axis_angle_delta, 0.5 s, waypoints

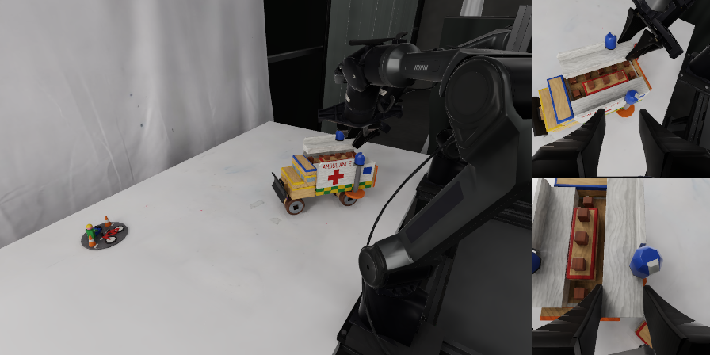R 231 -131 162, 37 47 -80, 77 -64 -2, 38. L 175 33 253, 23 -64 -73, -90 -43 10, 35. Camera -47 715 497, 50 -73 -47, -83 -56 0

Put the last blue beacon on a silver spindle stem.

right position: -0.7 0.8 -0.4; rotation: 0.00 0.91 0.42 0.3; gripper: 0.0
left rotation: -0.06 -0.38 0.92 0.1; gripper: 3.6
